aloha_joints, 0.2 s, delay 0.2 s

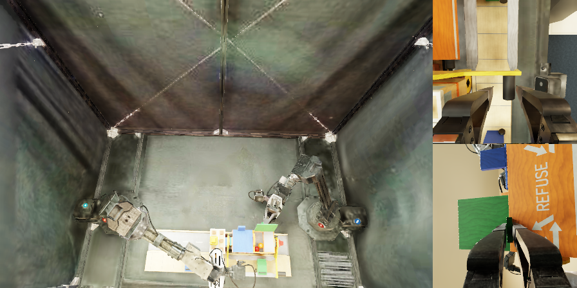R joints -35 32 61 90 111 -79, -57 -190 145, -76 55 35, -42 0 -91, 6. L joints -29 29 -13 8 60 -32, -234 -11 81, 0 -26 -97, -100 0 0, 33. Camera -224 7 1240, 44 1 -90, 3 -100 0
[-0.504, 0.510, -0.223, 0.138, 1.043, -0.564, 0.60, -0.608, 0.557, 1.056, 1.576, 1.939, -1.379, 0.11]

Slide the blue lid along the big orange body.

[-0.501, 0.514, -0.231, 0.132, 1.048, -0.563, 0.66, -0.691, 0.237, 1.085, 1.515, 1.711, -1.264, 0.00]
